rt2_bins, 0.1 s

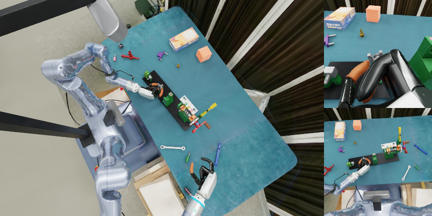R 302 -358 301, 10 100 0, 100 -10 0, 40, tips -39 90 119, -59 124 141, -43 77 79, -57 76 66, -73 78 56. L 370 105 83, 88 10 -46, 13 -99 2, 31, tips 14 93 121, 35 125 142, 30 83 80, 44 81 69, 59 84 56. Camera 197 -224 1051, 12 20 -97, 87 -50 0

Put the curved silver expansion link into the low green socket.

0 128 128 128 128 128 128 148 128 128 128 128 128 128 128 128 128 128 128 128 128 128 128 129 128 126 128 124 128 255 128 128 128 128 128 128 128 128 128 128 128 128 128 128 128
